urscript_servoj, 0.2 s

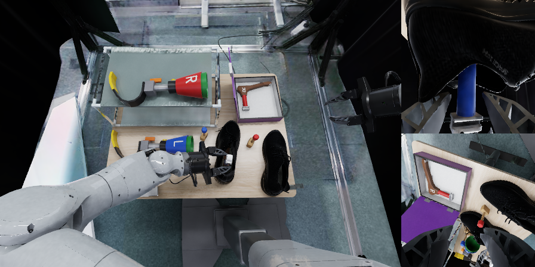R joints 48 -30 -69 -108 -140 5 -39, 411 -201 274, 21 48 -85, -92 -20 -33, 41. L joints 19 -24 38 -97 129 30 25, 287 103 123, 13 -90 -41, 99 16 -2, 39. Camera 165 202 792, 32 0 -95, -1 -100 0
servoj([0.8360, -0.5156, -1.2111, -1.8872, -2.4460, 0.0882, -0.6777]) # right
rq_move(124) # right
servoj([0.3273, -0.4167, 0.6640, -1.6960, 2.2554, 0.5184, 0.4415]) # left
rq_move(129) # left

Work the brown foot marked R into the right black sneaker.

rq_move(120) # right
servoj([0.3313, -0.4189, 0.6648, -1.6925, 2.2575, 0.5248, 0.4382]) # left
rq_move(119) # left
